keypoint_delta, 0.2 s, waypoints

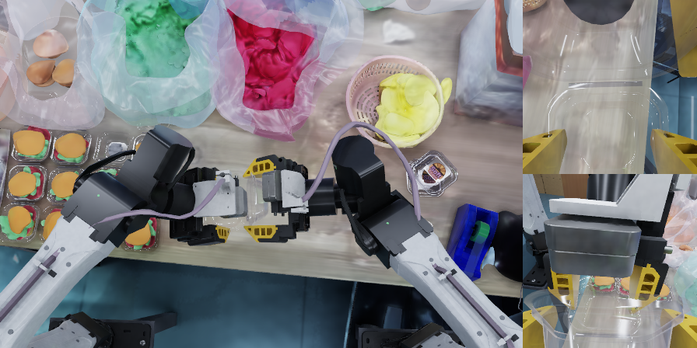R -16 697 135, -96 27 -1, -3 -8 100, 75. L -65 744 131, 62 79 2, 5 -2 -100, 62. Camera 953, 0 97 25, 100 0 0

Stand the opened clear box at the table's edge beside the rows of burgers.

R501497500500499504499500495 L498499498505496505506496496
